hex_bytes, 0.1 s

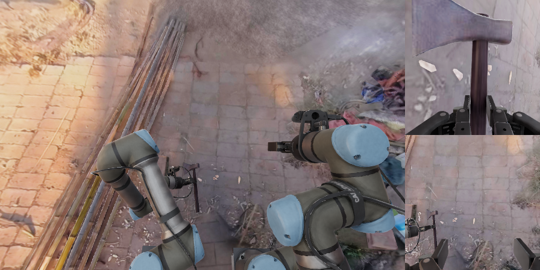R 274 571 295, 0 89 46, 100 2 -4, 87. L -66 1250 393, 72 65 25, 66 -75 3, 25. Camera 1353, -1 86 52, 100 1 0

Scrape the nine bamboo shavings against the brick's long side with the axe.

80080080080080080000C78A8D18D17FD7CC833FF4
